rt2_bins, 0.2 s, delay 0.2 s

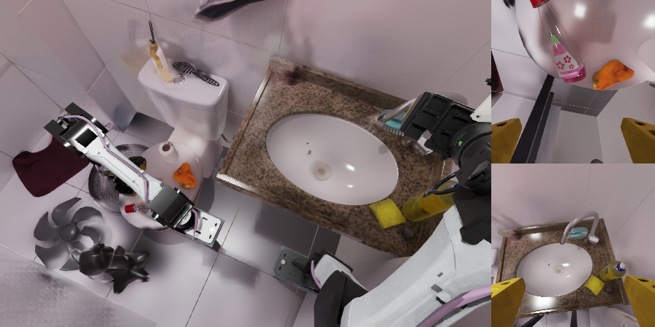R 241 -230 444, 74 -9 -67, -11 -99 1, 94. L 85 501 -261, 0 -25 -97, 97 24 -7, 94. Camera -68 -25 814, 33 15 -93, 40 -92 0

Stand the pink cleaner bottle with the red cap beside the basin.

0 127 127 129 128 127 127 0 116 133 109 138 128 143 0
